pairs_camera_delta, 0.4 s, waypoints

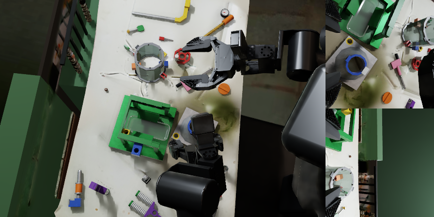R 45 -129 1003, -95 1 31, 9 -95 31, 82. L 84 88 1013, -12 -25 96, 98 -17 8, 71. Camera 1105, 0 -30 -96

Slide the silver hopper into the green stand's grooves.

L: position x=+21 y=-25 z=+19 rotation rx=-2.2 ry=+3.5 rz=+6.2 grip=-1
